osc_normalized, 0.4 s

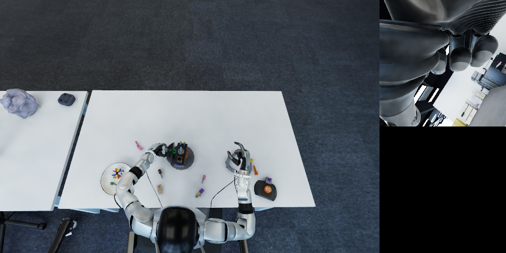R 352 -217 274, 50 84 19, 66 -52 54, 46, tips -38 66 132, -36 126 131, -32 75 77, -47 78 73, -57 81 60. L 385 128 51, -4 -70 -71, 99 6 -11, 36, tips 12 73 133, 10 122 131, 14 81 76, 29 84 75, 42 84 66. Camera -6 -28 1121, 48 2 -88, 8 -100 2

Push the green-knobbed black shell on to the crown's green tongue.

[0.000, 0.000, 0.000, 0.000, 0.000, 0.000, -0.18, 0.000, 0.000, 0.000, 0.000, 0.000, 0.000, 0.000, 0.000, 0.000, 0.000, 0.000, 0.000, 0.000, 0.000, 0.000, -0.006, -0.035, -0.001, -0.001, 0.002, -0.002, 1.00, 0.000, 0.000, 0.000, 0.000, 0.000, 0.000, 0.000, 0.000, 0.000, 0.000, 0.000, 0.000, 0.000, 0.000, 0.000]
